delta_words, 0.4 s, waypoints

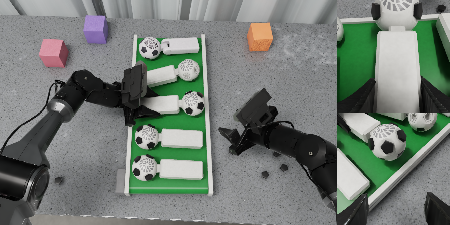R 149 726 312, -53 67 53, 71 0 70, 60. L -45 777 385, 78 63 2, -1 4 -100, 44. Camera 850, -1 91 42, 100 1 0

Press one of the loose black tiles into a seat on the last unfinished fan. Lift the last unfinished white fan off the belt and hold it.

R tipaway 0 close 1 L down 15 near 2 tipnear 2 tipleft 1 close 44
